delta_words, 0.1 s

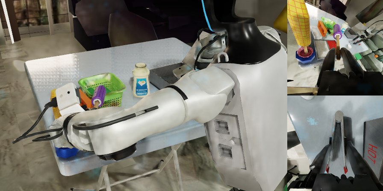R 173 542 969, -15 99 -7, -27 3 96, 43. L -126 434 688, 17 35 92, 90 -44 0, 9. Camera 571, 0 48 87, 100 0 0

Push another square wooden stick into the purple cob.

R right 2 down 8 away 6 tipaway 1 cw 1 close 2 L right 0 close 9
